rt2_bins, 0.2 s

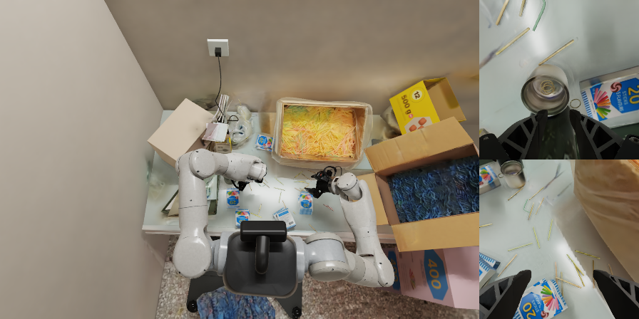R 333 -277 164, 29 46 -84, 84 -54 0, 69. L 372 64 92, 6 20 -98, -96 29 0, 24. Camera 3 56 1378, 35 1 -94, 1 -100 -1

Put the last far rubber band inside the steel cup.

0 128 128 128 128 128 128 39 104 142 147 116 131 127 54
